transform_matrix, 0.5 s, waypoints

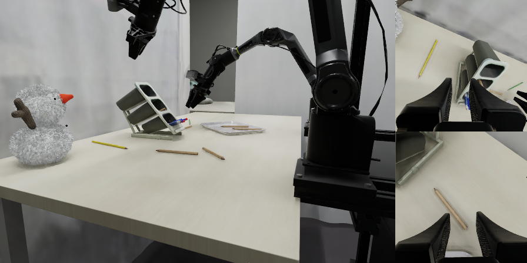R 513 -218 104, 41 46 -79, 75 -66 0, 34. L 490 185 278, 60 -29 -74, 15 -87 46, 23. Camera 43 771 181, 40 -90 -18, -91 -40 0
right matrix: 0.520 0.752 0.405 0.513 0.593 -0.659 0.462 -0.218 0.615 0.000 -0.789 0.104; gripper: 0.034
left matrix: 0.783 0.149 0.604 0.490 0.391 -0.873 -0.292 0.185 0.484 0.465 -0.741 0.278; gripper: 0.023

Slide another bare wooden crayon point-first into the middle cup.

right matrix: 0.351 0.883 0.313 0.515 0.652 -0.470 0.595 -0.214 0.672 -0.005 -0.740 0.074
left matrix: 0.774 0.135 0.619 0.490 0.382 -0.879 -0.287 0.187 0.505 0.458 -0.731 0.281; gripper: 0.024
